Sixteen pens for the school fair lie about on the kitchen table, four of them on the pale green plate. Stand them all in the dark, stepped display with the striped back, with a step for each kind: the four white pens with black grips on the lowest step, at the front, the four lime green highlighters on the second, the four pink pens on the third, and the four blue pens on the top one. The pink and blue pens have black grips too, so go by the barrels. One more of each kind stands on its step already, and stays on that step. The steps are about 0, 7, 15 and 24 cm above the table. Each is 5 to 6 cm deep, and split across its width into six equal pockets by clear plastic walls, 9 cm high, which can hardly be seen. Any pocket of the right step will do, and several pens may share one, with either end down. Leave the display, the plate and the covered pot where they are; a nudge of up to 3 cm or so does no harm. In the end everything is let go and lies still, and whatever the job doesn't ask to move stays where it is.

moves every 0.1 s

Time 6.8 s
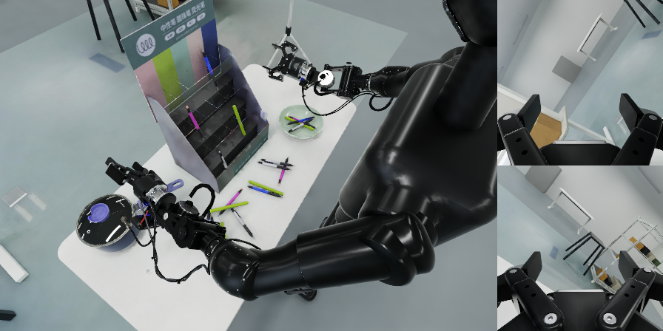C556 R511665493418500558543433561088e613642424 L400656358424502565462418458088e492631275

R500508497497499494460 L505503490499500499460
R500516494495498489460 L510507481497499497460
R503525487491496481467 L518512462494497495460
R505533481488494473486 L526514451493497494474
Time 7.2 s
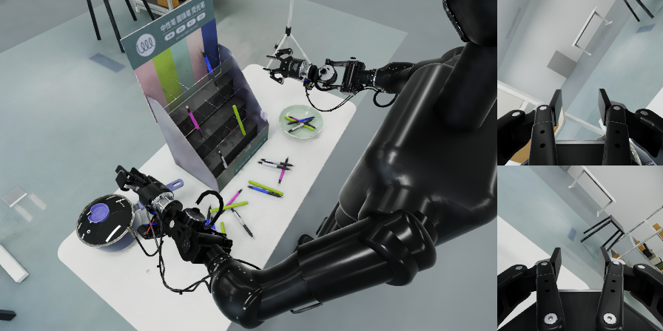C556 R512672491419520555529433568047e616640425 L405659352423508564459418461045e493630266

R508530475487494472495 L530515444492497493486
R511527473487495472500 L532513445491497492495
R514524468487495472500 L534511446490496492500
R517522467488496472500 L534509447490496493500
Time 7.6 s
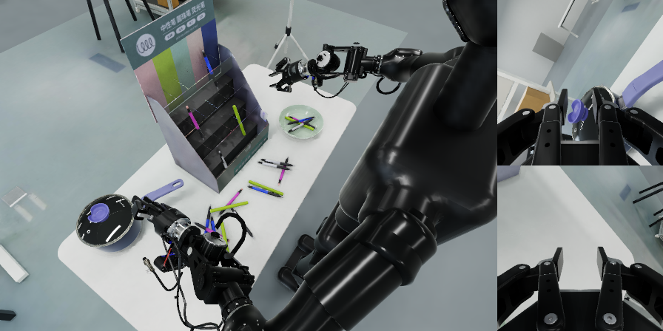C556 R519687477437568538492446584042e616631432 L420664328422525557451419469031e499620242

R520519463488496472500 L536509448490496492500
R522518461488496472500 L537508448490496492500
R525515459489497471500 L538507449490496492500
R528514459490497470500e446414513 L538507449489495492500
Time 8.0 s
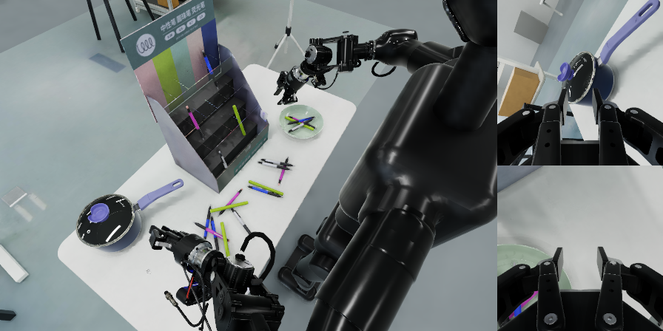C556 R526695458463591519471470591042e606618436 L435667308423541548443422475031e505604231

R543516461491499463500e429413496 L530505461491496494500
R554516460491500457500e415424477 L522504472493497495500
R548512472495501461500e420446468 L511502485496499497500
R537506487499502468500e430467463 L503501494
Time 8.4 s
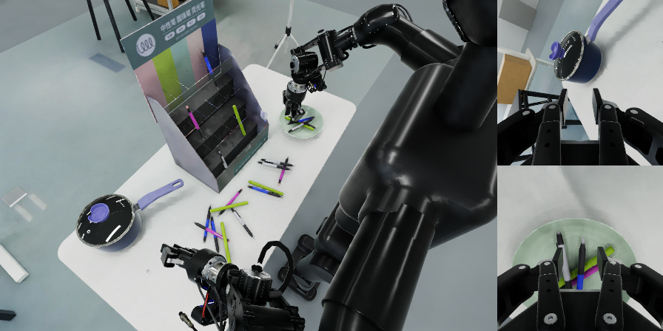C556 R540703441503600503463499593042e586600433 L442668299424549542439423479031e507593229

R518499502503501482500e457483473 Le503502498
R500496508504498496500 Le503504498
R499499502 L502504498
L502503499
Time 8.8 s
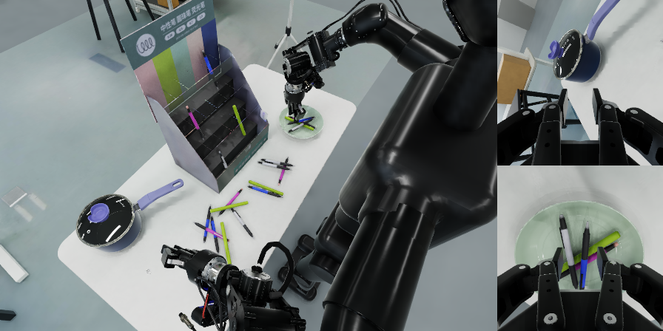C556 R542703442513599506462499593042e576597428 L443669298424549542439423480031e508593228

hold
hold
hold
hold
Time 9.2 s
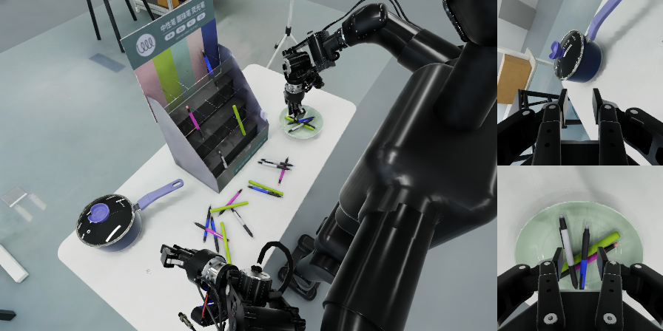C556 R542703442513599506462499593042e576597428 L442668298424549542439423480031e508593228

hold
hold
R500504500
R500508500
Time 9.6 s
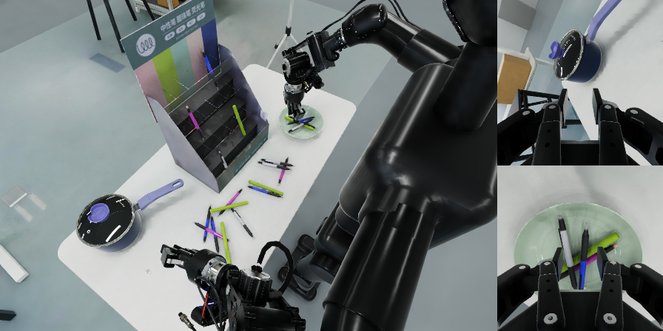C556 R542703442513599506462499593042e576597427 L442668298424549542439423480031e508593228

R501509499
R501509499e491501492
R500510499e489501491
R501505504
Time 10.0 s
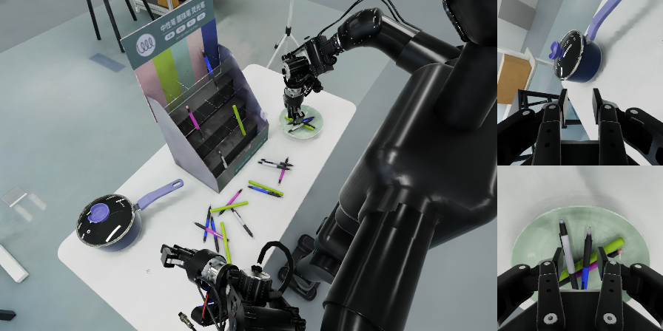C556 R542707442513599506462500593042e573598425 L442668298424549542439423480031e508594228

R500505501
R500507500
R500508499e491503492
R500507499e490502491
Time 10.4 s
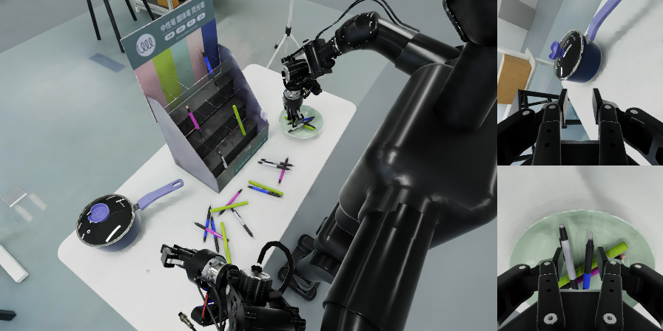C556 R542710441513599505463500593042e571600423 L442668298424549542439423480031e508594228

R501505503
R500504502
R501503500501500499460
R501502500501500499460
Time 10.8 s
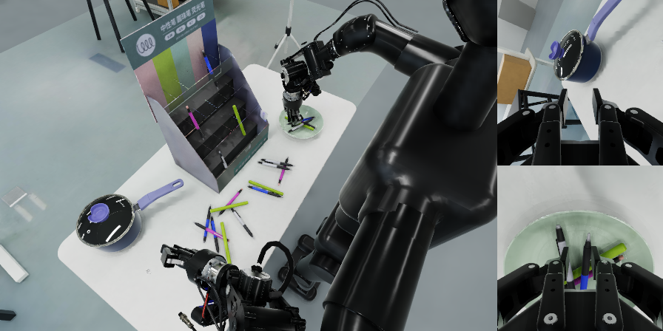C556 R541711442513599506462499592018e570601422 L442668298424549542439423480031e508594228

R501501500500500500472
R501501500500500500493
hold
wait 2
R501496500
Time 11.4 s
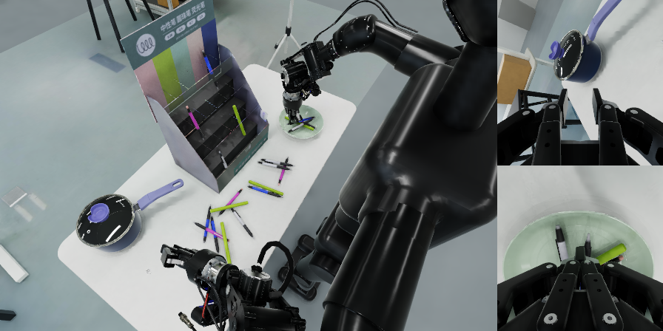C556 R542711442513599507462499592000e570600422 L442668298424549542439423480031e508594228

R501492500
R500492501
R500492501e496490495
R500491501e495489494
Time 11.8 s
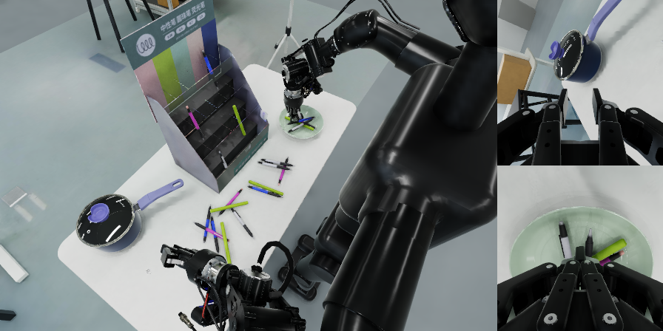C556 R542708442513599506462499593000e570597422 L442668298424549542439423480031e508594228

R500493502
R500493500
R500491500
R499492501
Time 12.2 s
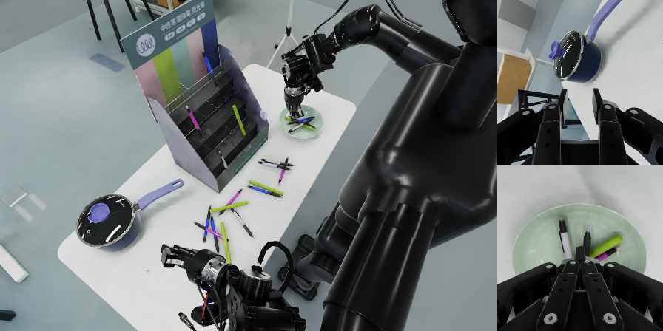C556 R542705442513599507462499592000e569594421 L442668298424549542439423480031e508594228

R500497501
hold
Re497498497
Re497498497
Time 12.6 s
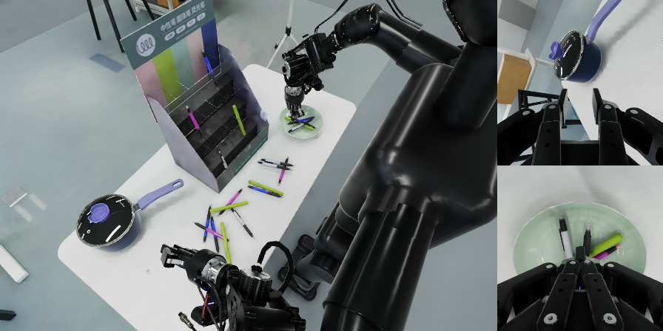C556 R542704442513599506462499593000e569594421 L442668298424549542439423480031e508594228

hold
hold
hold
hold
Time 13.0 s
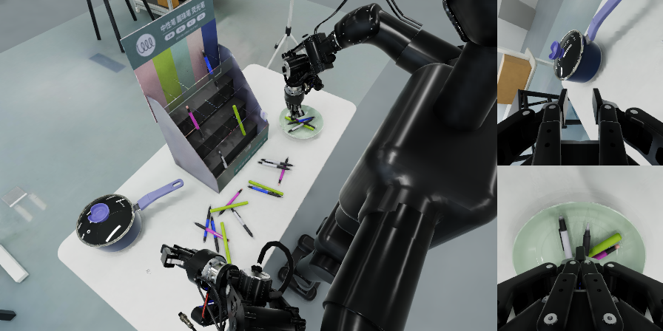C556 R542704442513599507462499592000e569593421 L442668298424549542439423480031e508594228

R500500500500500500523
R500500500500500500523
R500500499500500500517
hold
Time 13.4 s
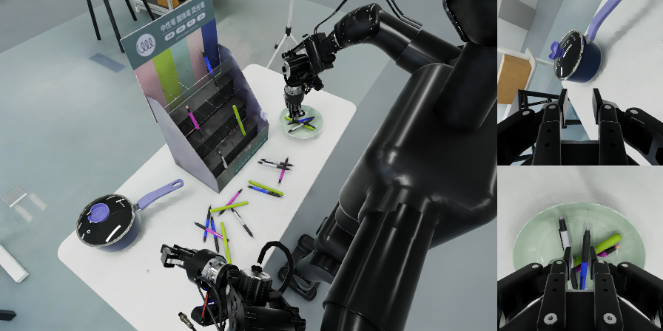C556 R542704442513599507462499592023e568593420 L442668298424549542439423480031e508594228

hold
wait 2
R500502501501501500500
R499505503502502499500
R500508503503503498500
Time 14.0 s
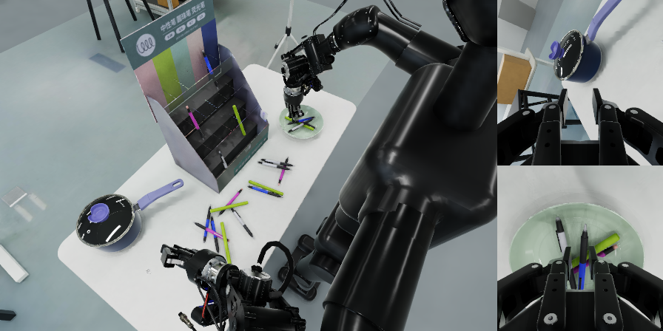C556 R542705443514599509464497593023e568595420 L442668298424549542439423480031e508594228

R500509502503503498500
R500506501
R499507502502501499500
R499508503503502499500
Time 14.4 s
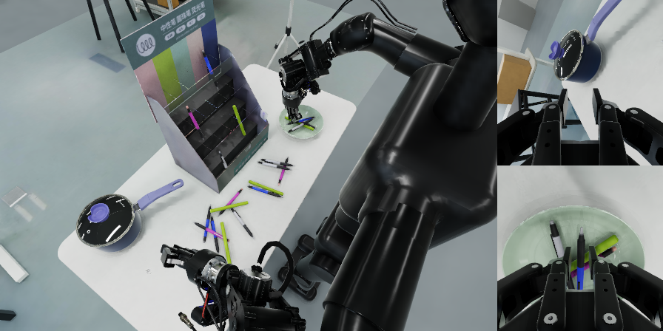C556 R541708444516598512466494594023e566598418 L442668298424549542439423480031e508594228

R500506501
R500506501e495506494
R500508502502501499500e494509492
R501506502
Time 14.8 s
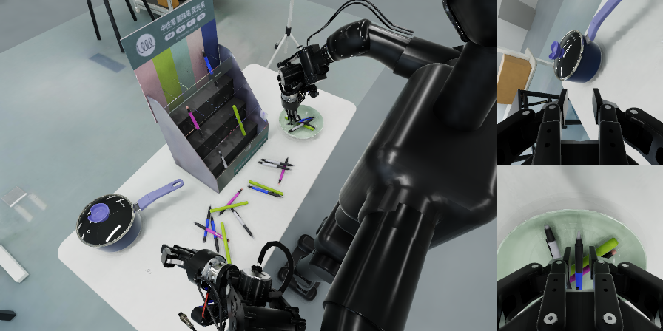C556 R541711444517598514467493594023e565601416 L442668298424549542439423480031e508594228

R501506500
R501507501
R501508501
R500507501
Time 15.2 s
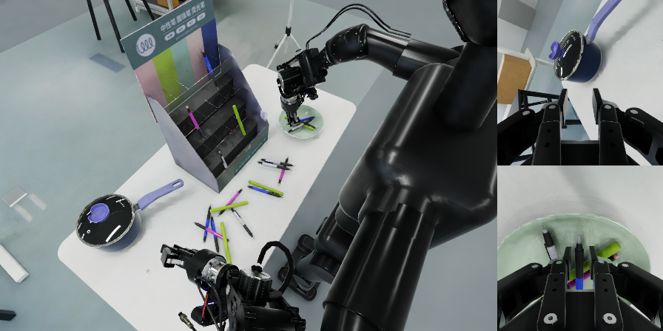C556 R541713445517597514467492594023e565604416 L442668298424549542439423480031e508594228

R500506501
R500505500
R501503500500500500477
R501501500500500500477
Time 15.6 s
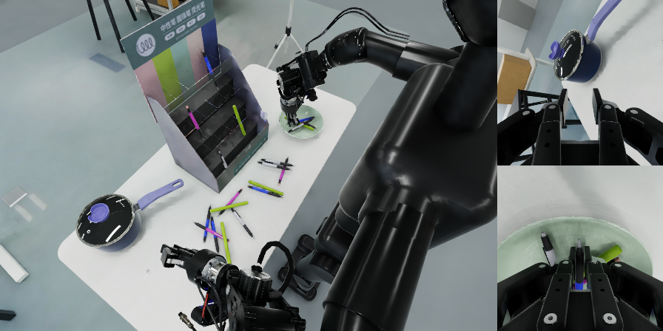C556 R541715445517597514467492594011e565606416 L442668298424549542439423480031e508594228

R500500500500500500489
R500500500500500500492
R500500500500500500492
R500500500500500500492
R500496500
R501492500
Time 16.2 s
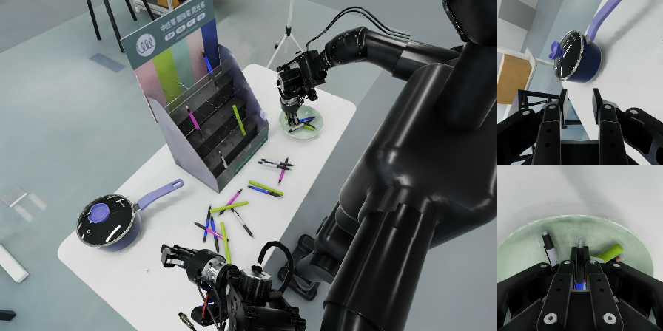C556 R541714445518597514467492594009e565605416 L442668298424549542439423480031e508594228

R500492500
R499492499
R499491499
R500492500
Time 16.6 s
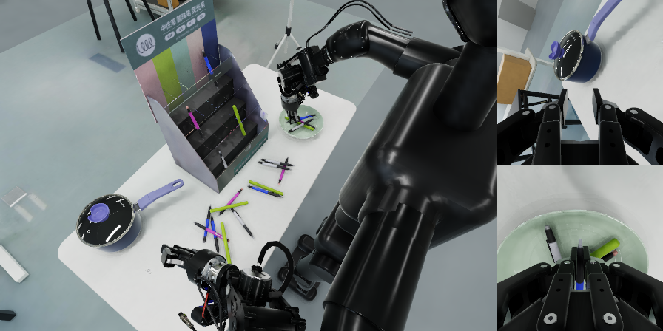C556 R541711444517597514467492594009e565601416 L442668298424549542439423480031e508594228

R500492500
R500490500
R499491500
R500496500
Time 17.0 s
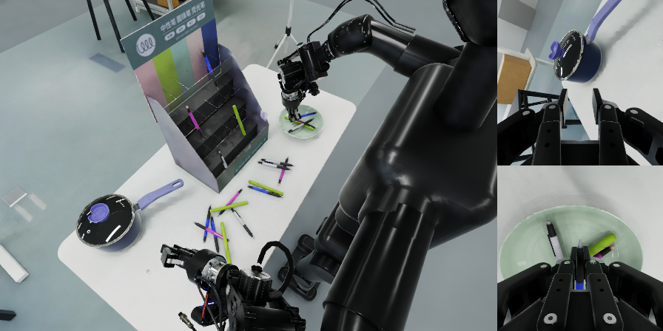C556 R541708444517597514467492594009e565598417 L442668298424549542439423480031e508594228

hold
hold
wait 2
R494488500499502503492
R488476499498503507492
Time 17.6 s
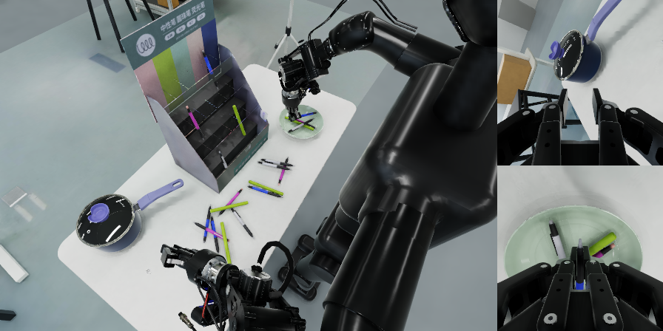C556 R540705444515598513469492595009e566594417 L442668298424549542439423480031e508594228

R475460499498504512492
R466450496498505515492
R459447496498505518492
R458449494498504518492
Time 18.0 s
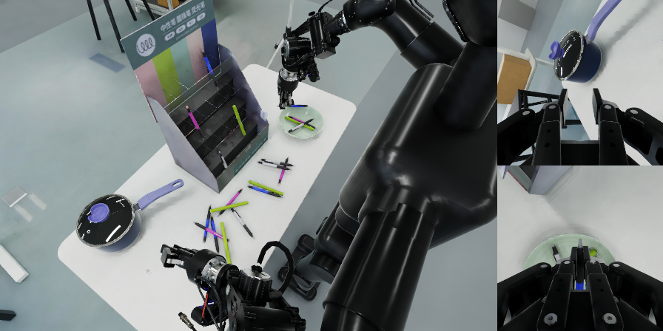C556 R526686442494599509478489597009e571580419 L442668298424549542439423480031e508594228

R458450494499504517492e511470495
R457450494499504517492e509473493
R458450496499504518492
R458450495499504519492
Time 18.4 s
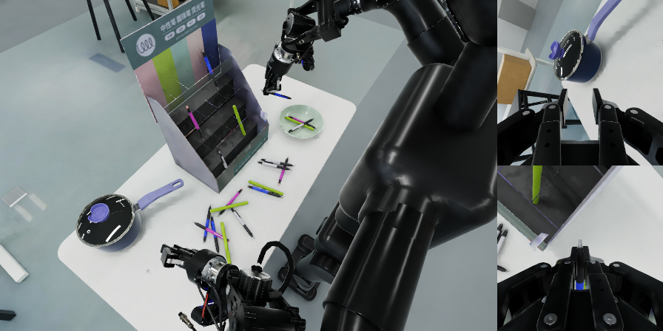C556 R508666440469595509488487598009e576569418 L442668298424549542439423480031e508594228

R459450494499503518492
R459450493498503518492
R458450493498504519492
R458449494499504520492
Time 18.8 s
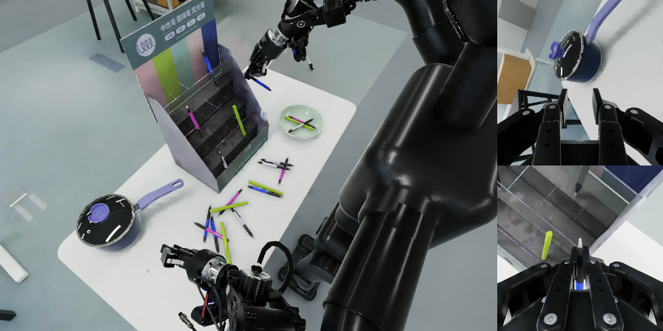C556 R491645437445583509497487599009e580564417 L442668298424549542439423480031e508594228

R459449493499503520492
R460450493499503520492
R460449493499504520492
R460449492499504521492e501508508
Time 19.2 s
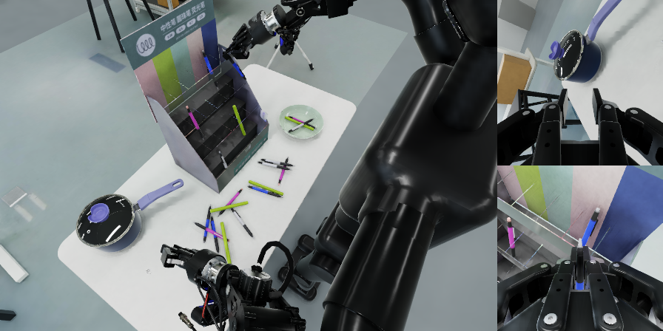C556 R474624434423563512506489599009e581563416 L442668298424549542439423480031e508594228

R459450491499504522492e498514511
R459452491497505523492
R462463493498505522492
R465473492498505522492
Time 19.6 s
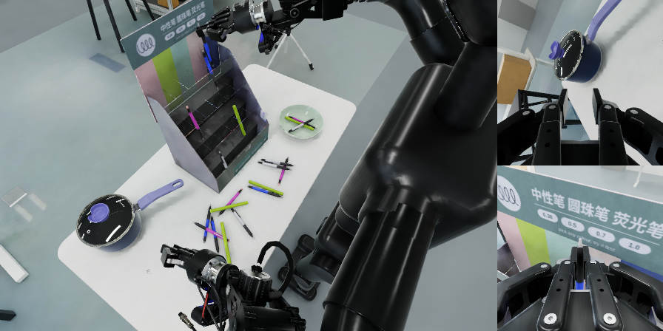C556 R457605431408534518517495598009e577568418 L442668298424549542439423480031e508594228

R475493495498504517492e485528505
R484507496499503512492e488530508
R494524499497502505492
R500533497
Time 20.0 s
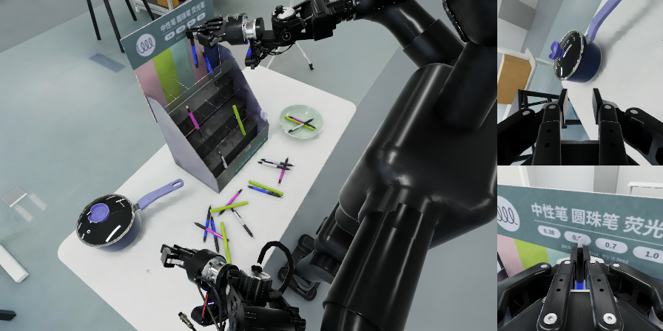C556 R451609430404520521521500598009e573578420 L442668298424549542439423480031e508594228

R502542498497500495492
R502550498495500492492
R502543498495500493492
R502536498496500494492e498519504
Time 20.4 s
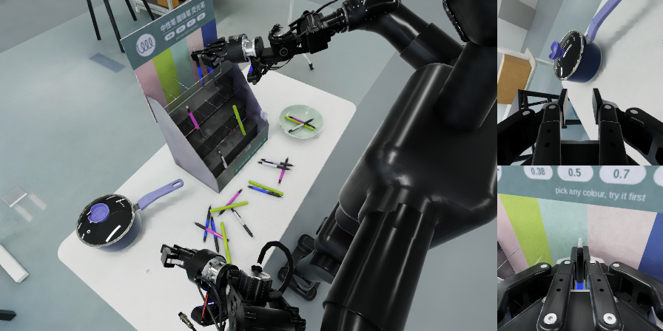C556 R452626429406530519521504598009e571584420 L442668298424549542439423480031e508594228

R501525499497500496492e499516504
R501519500497500497492
R501509499
R500503499
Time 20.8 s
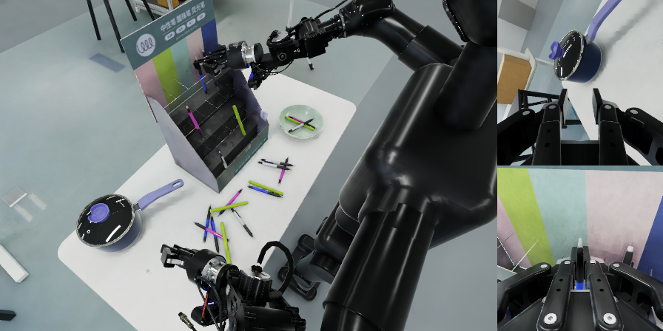C556 R453632429408534518521506598009e570588421 L442668298424549542439423480031e508594228

hold
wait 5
R500501500500500500515
R500501500500500500515
R500500500500500500512
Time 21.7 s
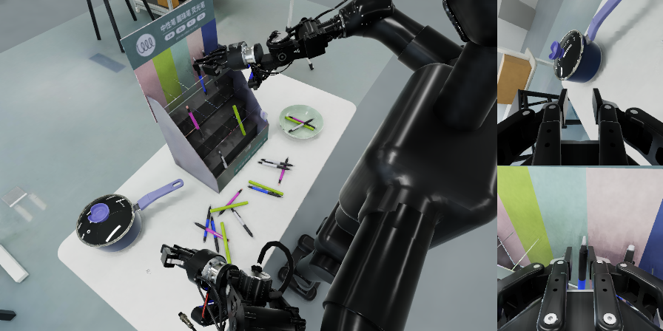C556 R453632429408534518521506598022e570588421 L442668298424549542439423480031e508594228

hold
hold
hold
hold
R509491498
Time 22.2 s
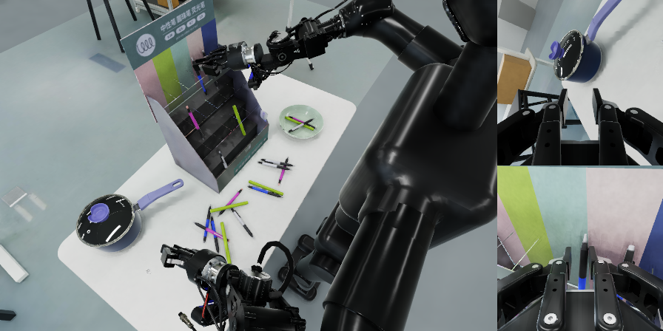C556 R453632429408534518521506598023e571587422 L442668298424549542439423480031e508594228

R518483496
R536495496503497489500
R551513494505494477500
R553529497505494475517
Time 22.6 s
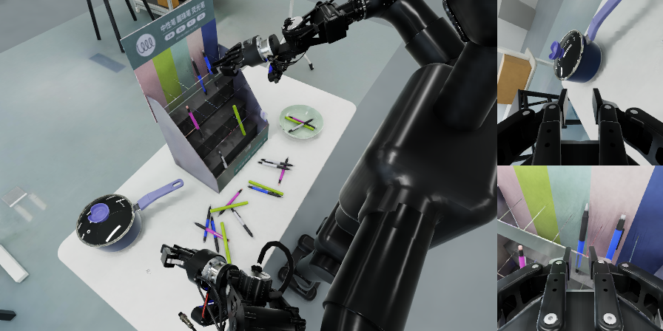C556 R469634426416553515516498599026e580577426 L442668298424549542439423480031e508594228

R548539498505494477517e517493508
R548547499504494477510e512501509
R547547500503494479500
R548547501504493479500
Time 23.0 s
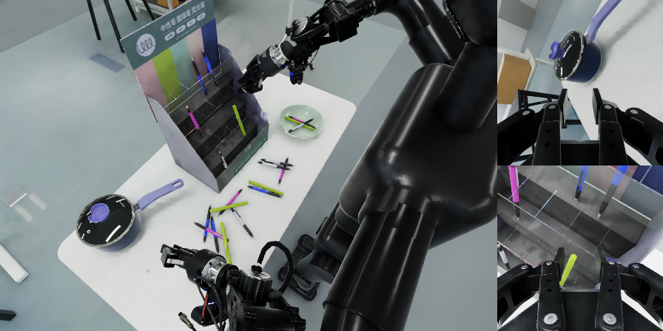C556 R490653425437577511504488599039e585576428 L442668298424549542439423480031e508594228

R550548502504493479500
R551546504503492480500
R552545506502492479500
R552545510502492479500
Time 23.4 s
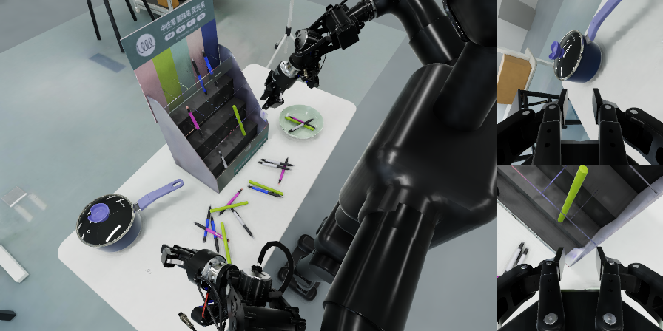C556 R511671427461592508487486598039e585577429 L442668298424549542439423480031e508594228

R551545512502490480500
R549547514502489479500e483506492
R547548515501489478500e475510488
R543549518502487478500
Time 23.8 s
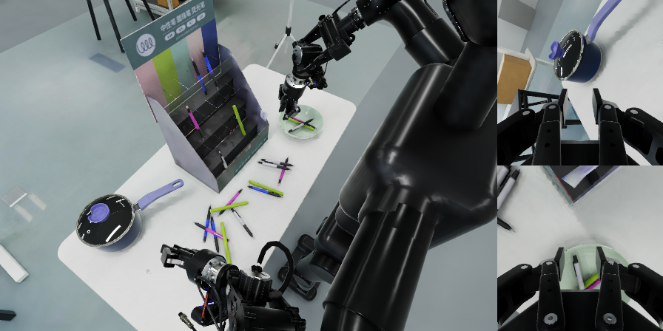C556 R531690432490599506466491594039e579581426 L442668298424549542439423480031e508594228

R542552518502487478500
R530543512501490483500
R518532506501492488500
R507516503501495495500e486513489
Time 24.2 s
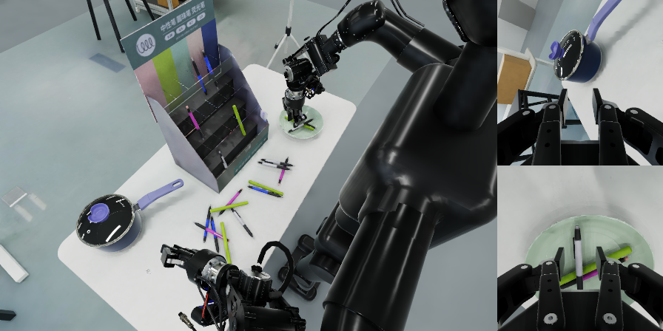C556 R541706436511599507453499588039e571593423 L442668298424549542439423480031e508594228

R503506501e493502493
R501500503
hold
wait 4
R500504500
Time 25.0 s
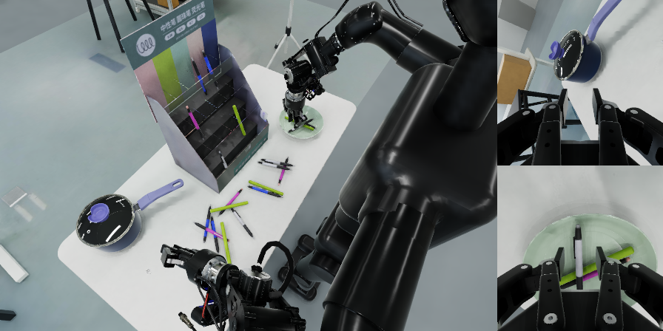C556 R542707437511599507452499588039e569593421 L442668298424549542439423480031e508594228

R500507501
R501509501
R502510501
R502507501
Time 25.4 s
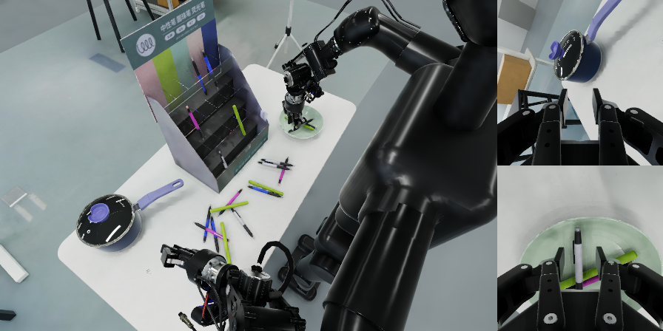C556 R542710437511599507452499588039e569596421 L442668298424549542439423480031e508594228

R501506501
R501508502e496505496
R502506501e496503495
R502505502
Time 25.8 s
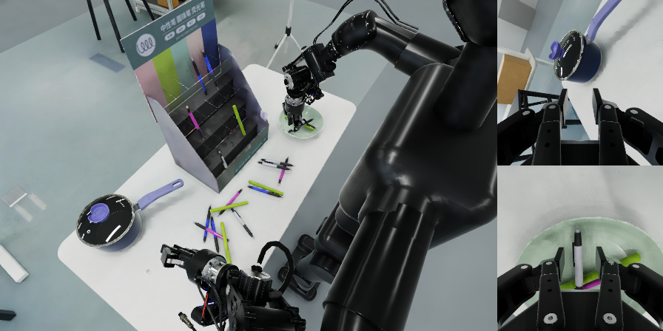C556 R542712437511599507452499588039e568598420 L442668298424549542439423480031e508594228

R501507501
R501508500
R501507500
R501506501
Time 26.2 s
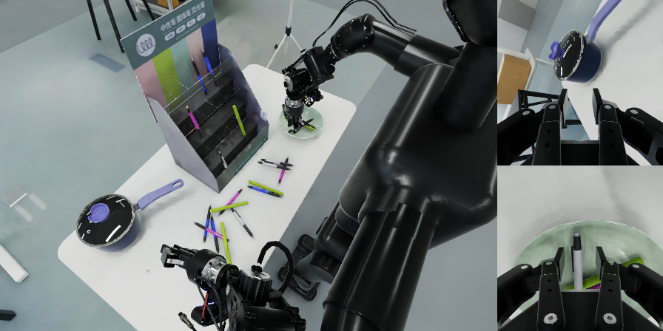C556 R542715438511599507452499588039e568600420 L442668298424549542439423480031e508594228

R501505501
R501503501500500500461
R501501500500500500461
R501500501500500500475
